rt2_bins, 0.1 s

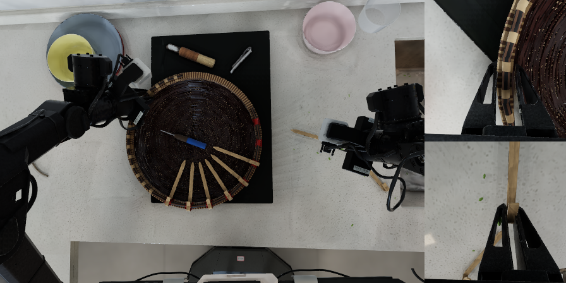R 311 -246 62, 10 24 -96, 93 -37 0, 7. L 455 185 47, 31 -35 -88, -74 -67 0, 14. Camera 297 -26 706, 6 9 -99, -6 -99 -10

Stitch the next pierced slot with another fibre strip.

0 128 132 128 128 128 132 255 128 128 128 128 128 128 255
